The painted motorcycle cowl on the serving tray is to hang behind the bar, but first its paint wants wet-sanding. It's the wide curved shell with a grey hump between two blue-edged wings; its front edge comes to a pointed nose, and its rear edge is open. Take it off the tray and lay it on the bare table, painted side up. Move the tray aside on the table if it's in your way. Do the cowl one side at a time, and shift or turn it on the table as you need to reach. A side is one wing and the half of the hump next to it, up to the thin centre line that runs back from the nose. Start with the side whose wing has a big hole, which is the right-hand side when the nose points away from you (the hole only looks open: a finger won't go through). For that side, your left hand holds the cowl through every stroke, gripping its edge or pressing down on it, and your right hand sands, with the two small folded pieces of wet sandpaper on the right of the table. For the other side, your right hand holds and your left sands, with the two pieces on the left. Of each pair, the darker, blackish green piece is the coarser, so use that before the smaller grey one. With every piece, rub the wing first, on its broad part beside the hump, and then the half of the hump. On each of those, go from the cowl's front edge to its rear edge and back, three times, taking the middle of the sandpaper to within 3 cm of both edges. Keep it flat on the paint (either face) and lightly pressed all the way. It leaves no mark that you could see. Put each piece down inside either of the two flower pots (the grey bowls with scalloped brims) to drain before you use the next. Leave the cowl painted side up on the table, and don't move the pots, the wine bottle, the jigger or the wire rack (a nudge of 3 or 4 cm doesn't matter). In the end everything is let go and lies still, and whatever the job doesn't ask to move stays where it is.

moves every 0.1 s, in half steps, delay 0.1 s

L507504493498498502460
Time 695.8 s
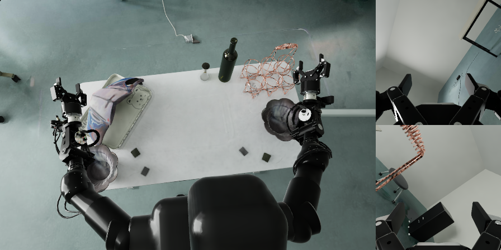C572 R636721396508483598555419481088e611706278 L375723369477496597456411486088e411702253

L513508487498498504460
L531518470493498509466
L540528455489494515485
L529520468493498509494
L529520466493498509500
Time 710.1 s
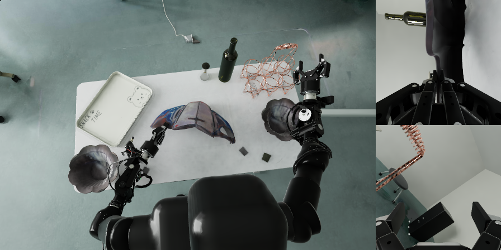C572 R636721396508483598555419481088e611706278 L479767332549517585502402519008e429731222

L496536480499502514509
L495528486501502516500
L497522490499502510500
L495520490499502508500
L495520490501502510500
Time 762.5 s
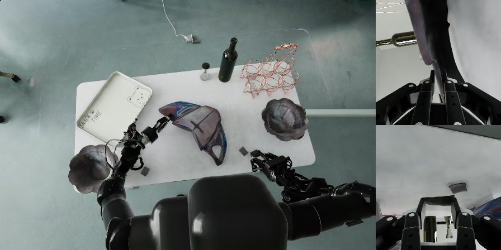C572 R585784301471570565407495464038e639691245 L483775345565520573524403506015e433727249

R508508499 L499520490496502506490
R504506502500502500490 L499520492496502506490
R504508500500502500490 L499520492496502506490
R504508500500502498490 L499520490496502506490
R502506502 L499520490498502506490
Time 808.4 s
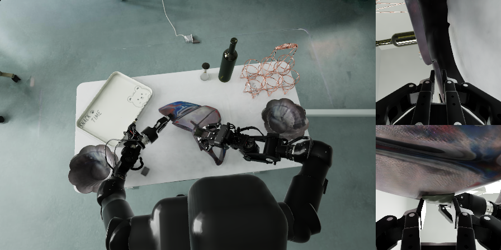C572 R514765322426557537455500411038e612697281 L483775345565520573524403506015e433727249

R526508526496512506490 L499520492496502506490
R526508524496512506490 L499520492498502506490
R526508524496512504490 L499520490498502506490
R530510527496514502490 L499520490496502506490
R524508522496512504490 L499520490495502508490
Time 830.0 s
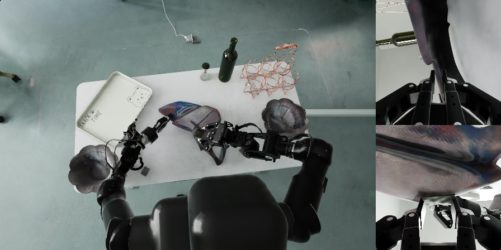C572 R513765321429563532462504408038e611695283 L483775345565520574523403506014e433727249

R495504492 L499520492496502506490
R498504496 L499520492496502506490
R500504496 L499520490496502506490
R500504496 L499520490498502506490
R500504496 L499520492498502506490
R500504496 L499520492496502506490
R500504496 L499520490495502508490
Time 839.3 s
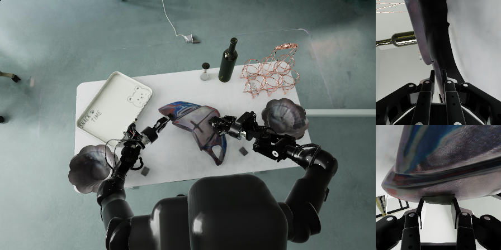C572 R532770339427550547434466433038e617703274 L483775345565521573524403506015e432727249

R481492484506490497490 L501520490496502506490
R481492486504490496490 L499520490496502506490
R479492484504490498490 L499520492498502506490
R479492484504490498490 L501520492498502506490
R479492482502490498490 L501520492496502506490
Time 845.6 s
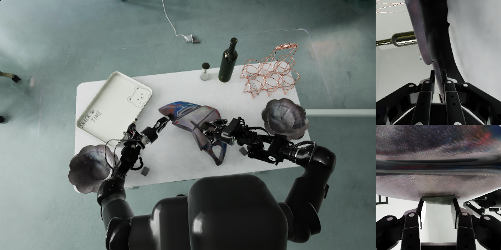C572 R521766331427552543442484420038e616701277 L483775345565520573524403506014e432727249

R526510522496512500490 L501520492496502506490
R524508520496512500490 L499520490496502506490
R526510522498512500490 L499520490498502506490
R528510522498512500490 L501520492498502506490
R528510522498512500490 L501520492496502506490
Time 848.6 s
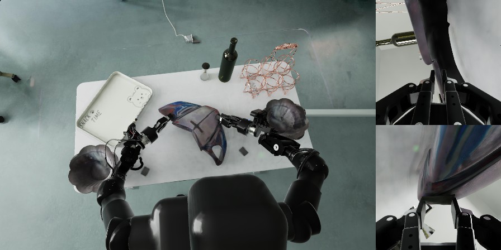C572 R542777347423541549438432460038e614711272 L483775345565521573524403506014e432727249

L501520490496502506490
L501520492496502506490
L501520492498502506490
L499520490498502506490
L501520490496502506490
L501520490496502506490
L501520492496502506490
L499520492496502506490
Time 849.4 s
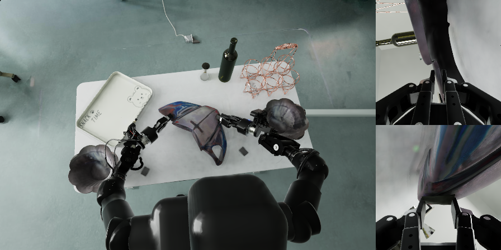C572 R542777347423541549438432460038e614711272 L483775345565521573524403506014e432727249

L499520490496502506490
L501520490496502506490
L501520492496502506490
R498494500 L501520492496502506490
R498486500 L499520490496502506490
R500468500 L499520490498502506490
R502450502 L501520492498502506490
R526442506499502492490 L501520492496502506490
R548442508495502486490 L501520490496502506490
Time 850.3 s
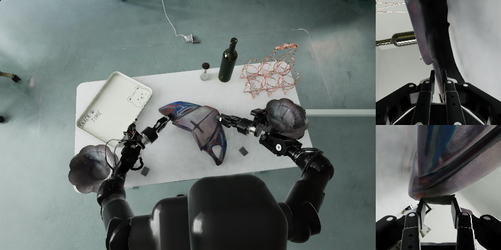C572 R542772346423543547438432462038e617707271 L483775345565520573524403506014e433727249

R565448509492502479490 L499520490496502506490
R576456508490504477490 L499520492496502506490
R567462510494504479490 L501520492496502506490
R567466510494502477490 L501520490496502506490
R570466506490502477490 L499520490496502506490
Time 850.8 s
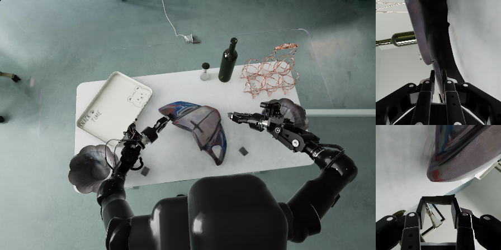C572 R556764345433561542426440469038e627693269 L483775345565520573524403506014e432727249

R569464510492502479490 L499520492496502506490
R570466508494504477490 L501520492496502506490
R574468506492504475490 L501520490496502506490
R568470506494504479490 L501520490496502506490
R571474510498506480490 L499520492496502506490
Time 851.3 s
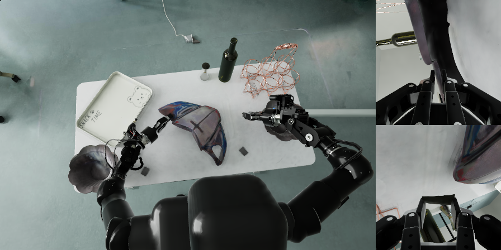C572 R573759343448578535415454476038e630683268 L483775345565521573524403506014e432727249

R576480506498506478490 L499520492498502506490
R574480506498506478490 L501520490498502506490
R574484506500508478490 L501520490496502506490
R578490506502510478490 L501520490496502506490
R578492502502510478490 L501520492496502506490
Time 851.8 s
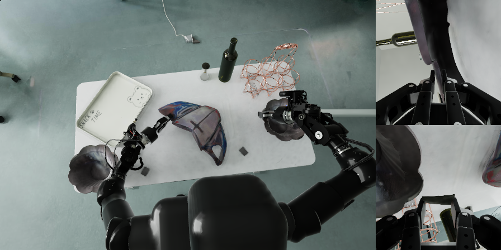C572 R591756343466588533406470482038e632677265 L483775345565520573524403506014e432727249

R576494502504508478490 L499520492496502506490
R574496504504508478490 L499520490496502506490
R572500502504510478490 L501520490496502506490
R570510504504508480490 L501520492496502506490
R568520504503508482490 L501520492496502506490
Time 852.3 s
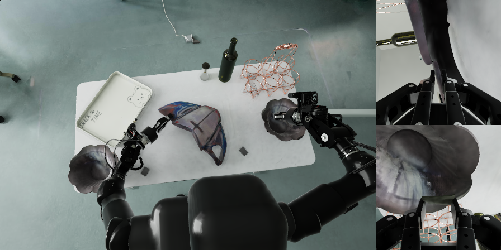C572 R610758342487592536401490489038e634675263 L483775345565521573524403506014e432727249

R550536506503508488490 L499520490496502506490
R529548508503504492490 L499520490496502506490
R509560509e486522523 L501520492498502506490
R499564508e484526527 L501520492498502506490
R495556512 L501520490496502506490
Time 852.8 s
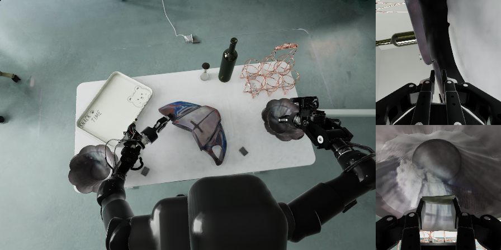C572 R619770342496593537400499493038e633678265 L483775345565520573524403506014e432727249

R495548512 L501520490496502506490
R495540508 L499520492496502506490
R495522508 L499520492496502506490
R497516508 L501520490496502506490
R499516510 L501520490496502506490
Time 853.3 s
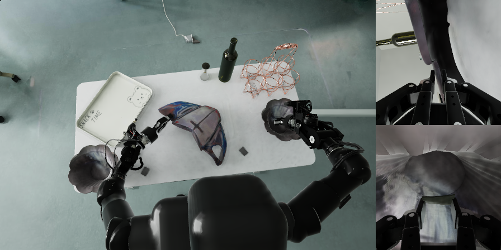C572 R619780344496593537400498492038e630684269 L483775345565521573524403506014e432727249

R499518508 L501520492496502506490
R497514508 L499520492498502506490
R497510508 L499520490498502506490
R499510508 L501520490496502506490
R499510508 L501520490496502506490
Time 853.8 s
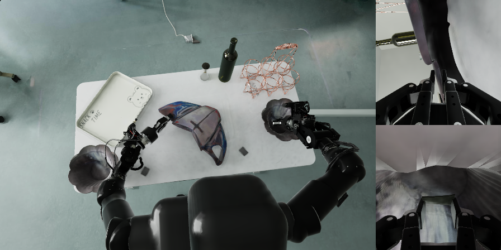C572 R619785344496593537400498492038e628687270 L483775345565520573524403506014e433727249

R500510506 L501520492496502506490
R498504506 L499520492496502506490
R500498506 L499520490496502506490
R499496508 L501520490496502506490
R501496508 L501520492496502506490
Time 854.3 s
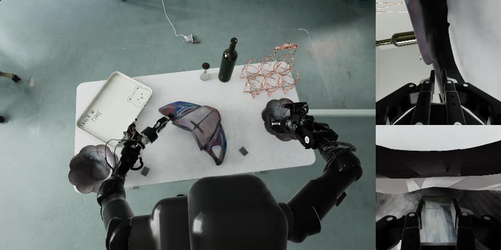C572 R619787344496593537400498492038e627689271 L483775345565521573524403506014e432727249

R500494506 L501520492498502506490
R500494506 L501520490498502506490
R501496506 L501520490496502506490
R502496504 L501520490496502506490
R500498502 L501520492496502506490
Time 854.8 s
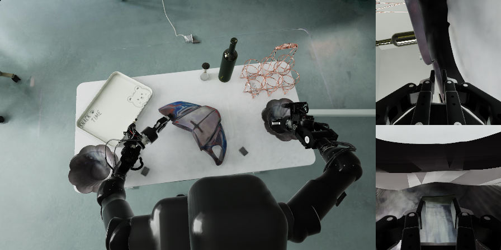C572 R619787345496593537400498493038e627689271 L483775345565520573524403506014e433727249

L499520492496502506490
L499520490496502506490
L501520490496502506490
L501520492496502506490
R500498502500500500514 L501520492496502506490
R500500500500500500514 L499520490496502506490
R500500500500500500512 L499520490496502506490
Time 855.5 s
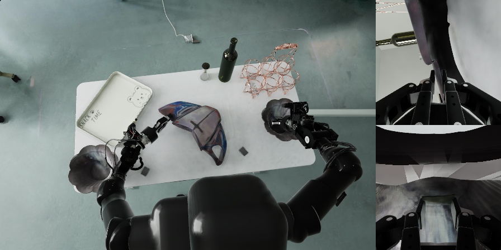C572 R618787345496593538400498492043e627689271 L483775345565521573524403506014e432727249

L501520492498502506490
L501520492498502506490
L501520490496502506490
L501520490496502506490
L499520492496502506490
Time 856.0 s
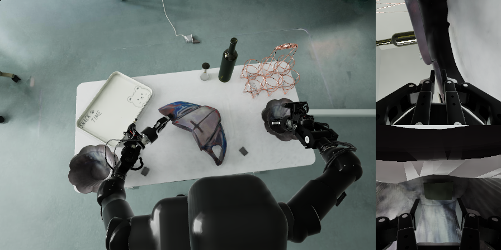C572 R618786345496593538400498492050e627689271 L483775345565520573524403506014e433727249

L499520492496502506490
L501520490496502506490
L501520490496502506490
L501520492496502506490
L499520492498502506490
L499520490498502506490
L501520490496502506490
L501520490496502506490
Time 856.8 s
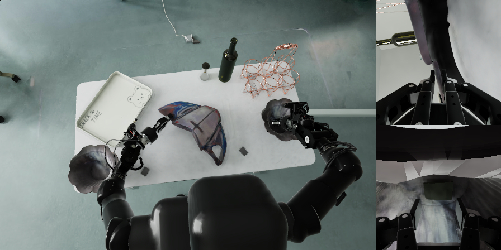C572 R618786345496593538400498492050e627688271 L483775345565520573523403506014e433727249

L501520492496502506490
L501520492496502506490
L499520490496502506490
L499520490496502506490
R500490500 L501520492496502506490
R500482498 L501520492496502506490
R502458498 L499520490496502506490
R502438496 L501520490496502506490
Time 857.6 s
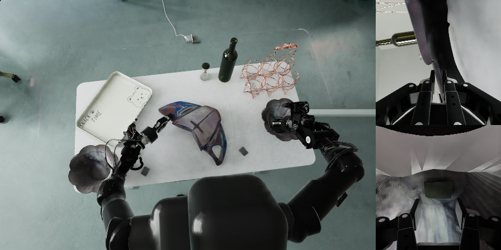C572 R618784344496593537400498492050e628687270 L483775345565520573524403506014e432727249

R502418498 L501520492498502506490
R502410498 L501520492498502506490
R500410496502498500500 L501520490496502506490
R499416492502496500500 L501520490495502508490
R490436481504488500500 L499520490496502506490
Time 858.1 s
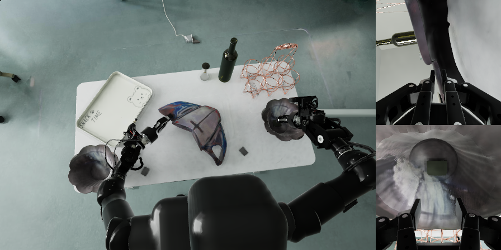C572 R618765342495593536400498491050e633676264 L483775345565521573524403506014e433727249

R480452474504480500500 L501520490498502506490
R469476459502472502500 L501520492498502506490
R462490455504468504500 L501520490496502506490
R456502446504464504500 L501520490496502506490
R456506444502462504500 L501520492496502506490
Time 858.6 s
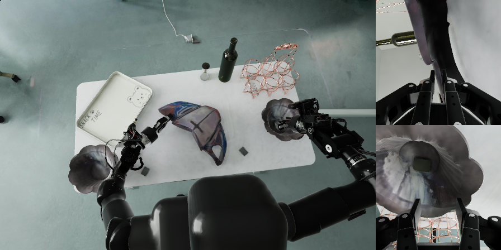C572 R610758333485592537405497468050e637670256 L483775345565521574524403506014e432727249

R454508444502462504500 L501520492496502506490
R454506446502462504500 L501520490496502506490
R455508442502462504500 L501520490496502506490
R454506444502462504500 L499520492496502506490
R454508444502464504500 L501520492496502506490
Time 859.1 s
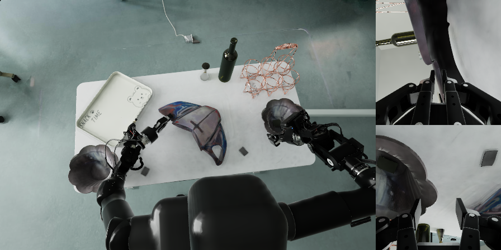C572 R597759319469590531422495437050e638667250 L483775345565521574524403506014e432727249

R452506446504464504500 L501520490496502506490
R456514446504468504500 L501520490496502506490
R460518451505474506500 L501520492496502506490
R463530457507488509500 L501520492498502506490
R469538463509498511500 L501520490498502506490
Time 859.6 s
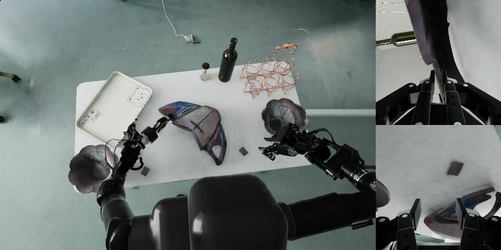C572 R586762307458587526442496418050e639668248 L483775345565521573524403506014e432727249

R475550466513508515500 L501520490496502506490
R478556470515518517500 L501520490496502506490
R483560468511522517500 L501520490496502506490
R482554472509518515500 L501520492496502506490
R486546479507516511500 L501520492496502506490
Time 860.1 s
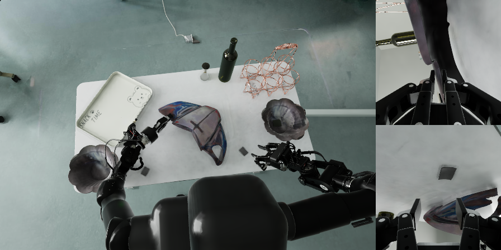C572 R581774302451576543433500426050e639674249 L483775345565521574524403506014e432727249

R489528485503508506500 L501520490496502506490
R489522487503506506500 L501520490496502506490
R493520493505508506500 L501520492496502506490
R493524489503508506500 L501520492498502506490
R493520491503506506500 L501520490498502506490
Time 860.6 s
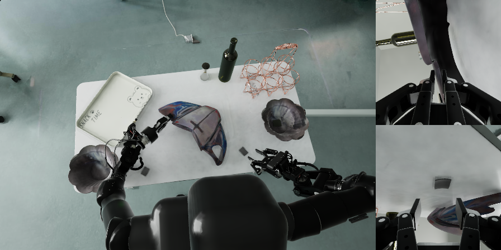C572 R580780300451570552426499432050e638682251 L483775345565521574524403506014e432727248

R493518491504506504500 L501520490496502506490
R493516493504506504500 L501520490496502506490
R493514493503504506500 L501520490496502506490
R495514494502504504500 L501520492496502506490
R496510496 L501520492496502506490
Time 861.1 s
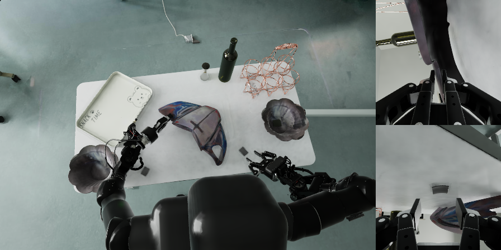C572 R579784299451566557423499436050e638688251 L483775345564521574524403506014e432727248

R496504498 L501520490496502506490
L501520490496502506490
L501520490496502506490
L501520492498502506490
L501520492498502506490
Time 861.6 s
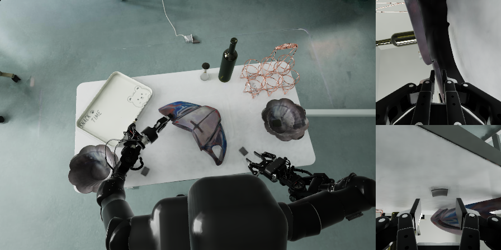C572 R579785298452566558422498437050e637689251 L483775345564521574524403506014e432727248

L501520490496502506490
L501520490496502506490
L501520490496502506490
L501520490496502506490
L501520492496502506490
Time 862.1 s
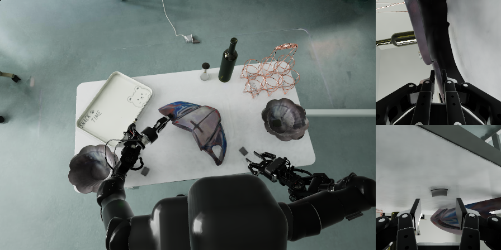C572 R579785298451566558422498437050e637690251 L483775345564521574524403506014e432727248

L501520492496502506490
L501520490498502506490
R496502504 L501520490498502506490
R491502509 L501520490496502506490
R482506521 L501520490496502506490
R478506528 L501520492496502506490
R480504524 L501520492496502506490
R484504519 L501520490496502506490
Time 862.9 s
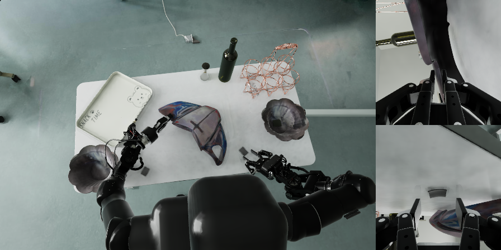C572 R575786301451566557423498437050e636692253 L483775345564521574524403506015e432727248

R489506517 L501520490496502506490
R489506517e496514498 L501520490496502506490
R491504515e496514496 L501520490498502506490
R494506505 L501520492498502506490
R496508504 L501520490496502506490
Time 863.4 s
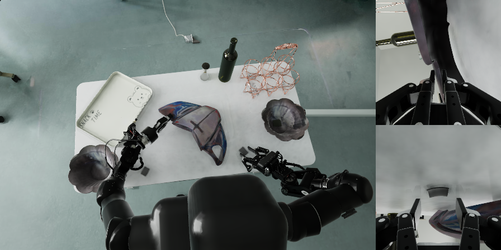C572 R572787305451566558423498437050e635695254 L483775345564521574524403506015e432727248

R495510508 L501520490496502506490
R495510508 L501520490496502506490
R498504504500500500481 L501520490496502506490
R498500502500500500481 L501520490496502506490
R500500502500500500488 L501520490496502506490
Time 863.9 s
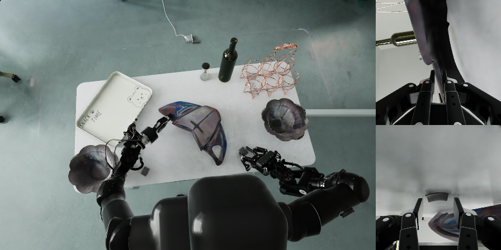C572 R572789306451566557423498437039e634697254 L483775345564521574524403506015e432727248

L501520492496502506490
L501520492498502506490
L501520490498502506490
L501520490496502506490
L501520490496502506490
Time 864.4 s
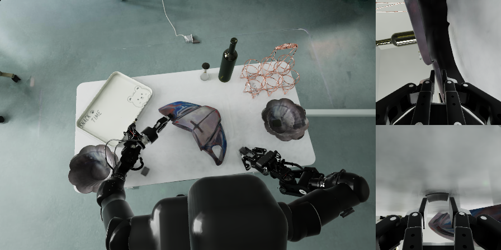C572 R572789306451566557423498437032e634697254 L483775345564521574524403506015e432727248

L501520490496502506490
L501520490496502506490
L501520490496502506490
L501520490496502506490
L501520492498502506490
L501520492498502506490
L501520490496502506490
L501520490496502506490
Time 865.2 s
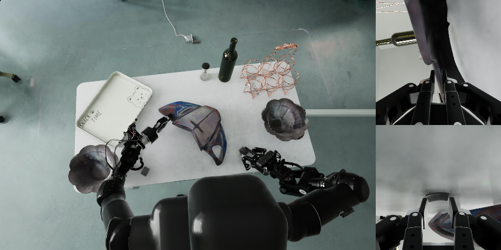C572 R572789306451566557423498437032e634697254 L483775345564521574524403506015e432727248

L501520490496502506490
L501520490496502506490
L501520490496502506490
R500500500500500500492 L501520490498502506490
R500500500500500500492 L501520492498502506490
R500500500500500500495 L501520490496502506490
L501520490496502506490
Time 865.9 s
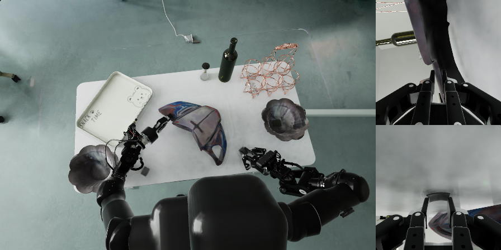C572 R572789306451566557423498437027e634697254 L483775345564521574524403506015e432727248

L501520490496502506490
L501520490496502506490
R500500500500500500473 L501520490496502506490
R500500500500500500473 L501520490496502504490
R500500500500500500474 L501520490496502504490
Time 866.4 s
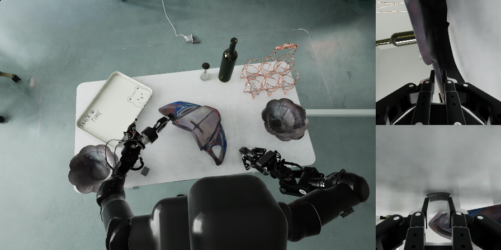C572 R572789306451566557423498437026e634697254 L483775345564521574524403506015e432727248

R500500500500500500474 L501520492496502506490
R500500500500500500474 L501520490496504506490
L501520490498504506490
L501520492498502506490
L501520490496502506490
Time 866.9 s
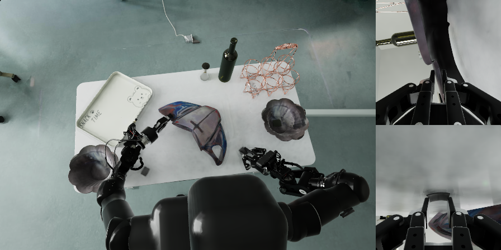C572 R572789306451566557423498437026e634697254 L483775345565521574524403506015e432727249

L501520490496502506490
L501520490496502506490
L501520490496502506490
L501520490496502506490
L501520490498502506490
L501520490498502506490
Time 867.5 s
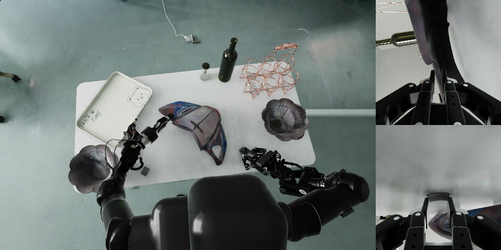C572 R572789306451566557423498437026e634697254 L483775345564521574524403506015e432727248

L501520490496502506490
L501520490496502506490
L501520490496502506490
L501520490496502506490
R500494500 L501520490496502506490
R500486500 L501520490498502506490
R500468502 L501520492498502506490
R502456502 L501520490496502506490
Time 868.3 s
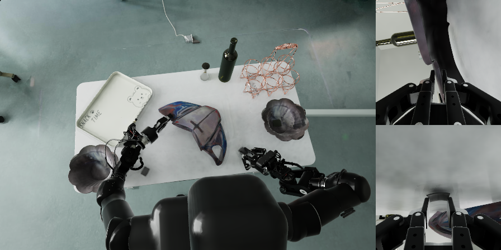C572 R571787306451566557423498436026e635695254 L483775345564521574524403506015e432727248

R491440511501502508490 L501520490496502506490
R482434521501504514490 L501520490496502506490
R461428533500504524490 L501520490496502506490
R447426540500504530490 L501520490496502506490
R440448543501504532490 L501520490498502506490
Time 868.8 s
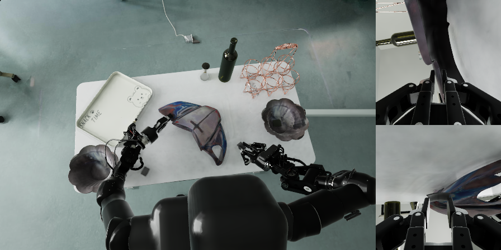C572 R565772310444559558422486439026e636689254 L483775345564521574524403506015e432727248

R440474543502504530490 L501520492498502506490
R451492532498502522490 L501520490496502506490
R456508522499502518490 L501520490496502506490
R462520519501502514490 L501520490496502506490
R465526511499500510490 L501520490496502506490
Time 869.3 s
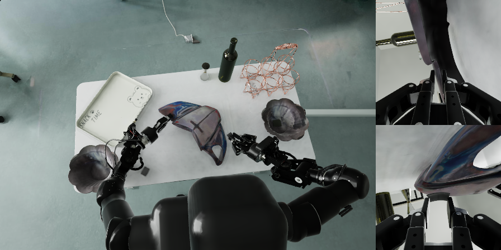C572 R553768319435546560425470441026e633695258 L483775345564521574524403506015e432727248

R471520510499500508490 L501520490496502506490
R479514508499500508490 L501520490496502506490
R486514503e491528491 L501520492498502506490
R492516499e495524488 L501520490498502504490
R495520494 L501520490496502506490
